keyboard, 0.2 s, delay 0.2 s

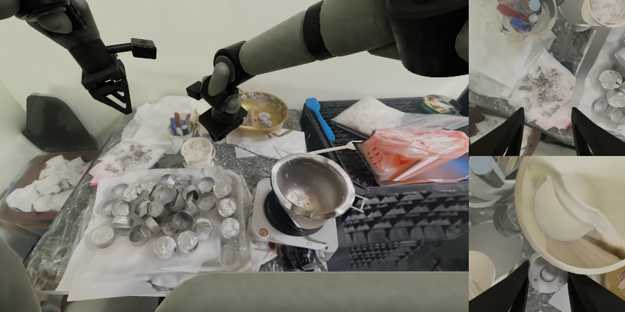R -39 396 467, -17 93 33, 70 -12 71, 34. L -235 278 430, 18 98 9, 39 1 -92, 43. Base. Camera 450, 0 72 70, 100 0 0

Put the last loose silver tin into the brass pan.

R> d1 w1 x3 L> x1
